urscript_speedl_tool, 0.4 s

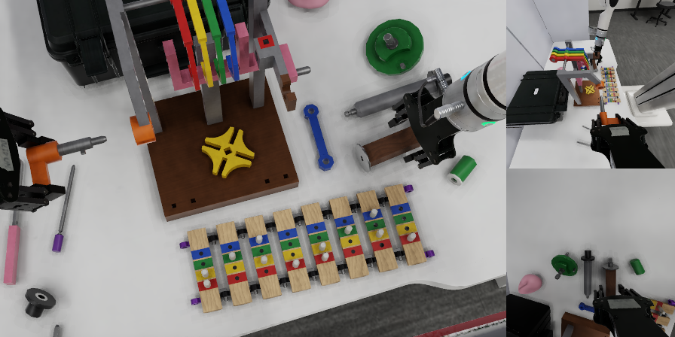R 192 786 323, -24 96 13, 39 22 -90, 43. L -193 586 211, 48 87 14, 27 1 -96, 43. Camera 822, 0 94 34, 100 0 0

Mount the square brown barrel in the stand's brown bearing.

speedl(in_tool([0.000, 0.001, 0.014, 0.00, 0.00, 0.00]), a=5) # right
rq_move(71) # right
speedl(in_tool([0.000, 0.000, 0.000, 0.00, 0.00, 0.00]), a=5) # left
rq_move(137) # left
